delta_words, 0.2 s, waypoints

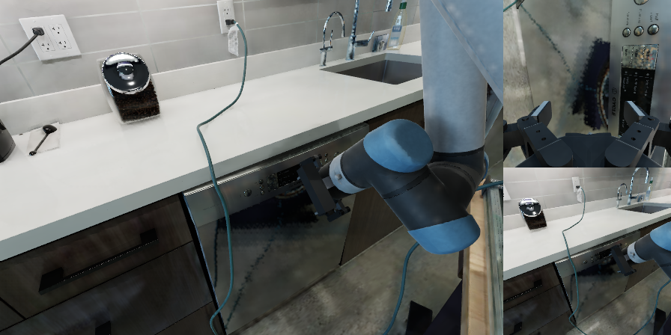R 109 394 461, -29 77 57, -35 -64 68, 85. Camera 285, -5 55 83, 100 9 0

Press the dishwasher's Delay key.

R right 53 down 13 away 43 tipnear 1 cw 1 tipright 1 close 1
